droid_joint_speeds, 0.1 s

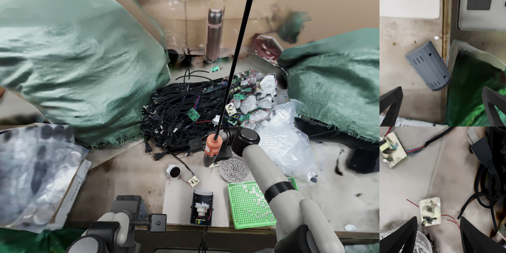R joints -55 2 -52 -32 -16 0 -73, 552 -57 57, -14 24 -96, 97 23 -9, 47. L joints -55 73 -74 -141 -6 58 -58, 309 184 153, 1 1 -100, -100 -2 -1, 89. Camera 296 8 788, 46 3 -89, 3 -100 -2

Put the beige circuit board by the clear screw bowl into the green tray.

[0.02, -0.01, 0.07, 0.02, -0.07, -0.03, -0.01, 0.47, 0.00, 0.00, 0.00, 0.00, 0.00, 0.00, 0.00, 0.01]
